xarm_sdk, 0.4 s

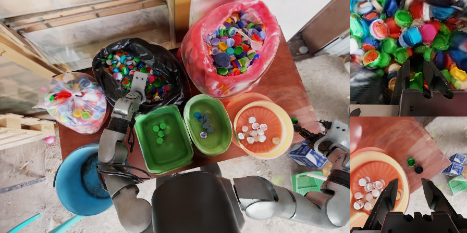R 66 -500 97, 45 -26 -85, -63 -77 -10, 46. L 417 83 59, 51 -23 -83, -47 -88 -4, 24. Camera 160 7 724, 16 -4 -99, -25 -97 0
right.set_servo_cartesian([66.2, -500.1, 97.1, -173.6, -31.1, -42.2])
right.set_gripper_position(475)
left.set_servo_cartesian([417.0, 82.7, 59.3, -177.0, -34.2, -29.9])
left.set_gripper_position(246)

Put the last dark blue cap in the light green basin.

right.set_servo_cartesian([65.2, -461.8, 108.3, -181.6, -25.6, -8.1])
right.set_gripper_position(478)
left.set_servo_cartesian([415.1, 84.8, 56.3, -177.0, -33.6, -29.9])
left.set_gripper_position(164)
